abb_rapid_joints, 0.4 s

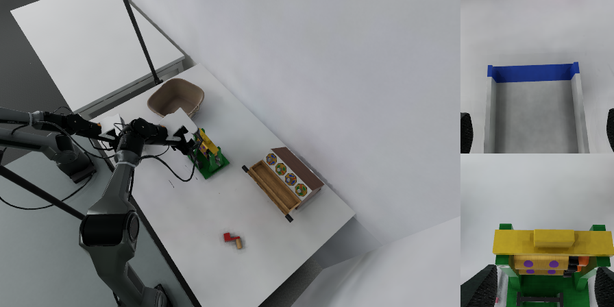R joints 54 110 -94 -39 58 69, 364 21 195, 68 3 -73, 1 -100 -3, 69. L joints -10 57 -7 -66 9 69, 207 239 59, 60 -18 -78, -27 -96 1, 93. Camera 187 -437 902, 30 41 -86, 80 -60 -1
T_ROB_R: MoveAbsJ [54.3,110.2,-93.6,-39.1,57.6,69.0], vmax, fine, tool0;
T_ROB_R: g_MoveTo 69.0;
T_ROB_L: MoveAbsJ [-9.5,57.1,-7.0,-65.6,8.9,68.8], vmax, fine, tool0;
T_ROB_L: g_MoveTo 92.6;

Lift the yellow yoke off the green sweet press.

T_ROB_R: MoveAbsJ [54.3,110.3,-94.1,-42.1,59.6,69.5], vmax, fine, tool0;
T_ROB_R: g_MoveTo 69.5;
T_ROB_L: MoveAbsJ [-8.6,50.3,-8.6,-34.4,15.7,38.1], vmax, fine, tool0;
